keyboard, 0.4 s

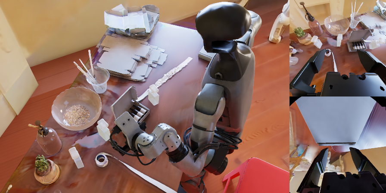R 361 977 1074, 15 96 25, -85 -1 53, 55. L -76 812 442, -53 61 59, 72 -4 69, 82. Camera 1005, 0 81 59, 100 0 0

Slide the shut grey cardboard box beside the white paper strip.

R> a20 f1 s24 k5 q5 j2 x1 L> d1 f1 w1
